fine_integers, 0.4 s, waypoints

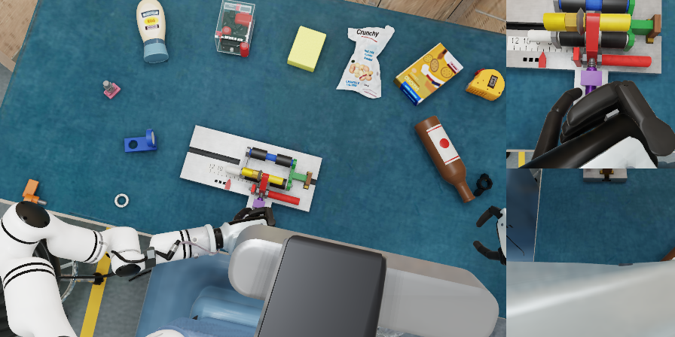R 335 -420 191, 4 57 -82, 100 -6 1, 27, tips -31 81 134, -35 122 134, -30 80 72, -46 83 67, -64 89 60. L 304 16 59, 48 -1 -88, -2 -100 0, 22, tips 34 82 133, 39 120 131, 32 81 71, 49 85 65, 65 90 57. Camera 194 1 1125, 19 4 -98, 20 -98 0
33546,-42046,19147,-19342,-18239,-6215,2667,-3065,8065,13436,-3506,12166,13363,-2953,8002,7220,-4641,8335,6653,-6373,8894,5998,30375,1572,5866,30381,-260,7839,2185,3360,8174,13268,3869,11965,13132,3199,8053,7131,4916,8544,6528,6542,9002,5734

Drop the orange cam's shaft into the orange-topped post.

33542,-42051,19136,-19342,-18235,-6213,3026,-3065,8066,13436,-3496,12079,13332,-2953,8002,7220,-4641,8335,6653,-6373,8894,5999,29094,6347,9067,30494,975,7191,6614,3535,6640,13731,3923,13611,13524,3199,8053,7130,4913,8545,6521,6541,9002,5734
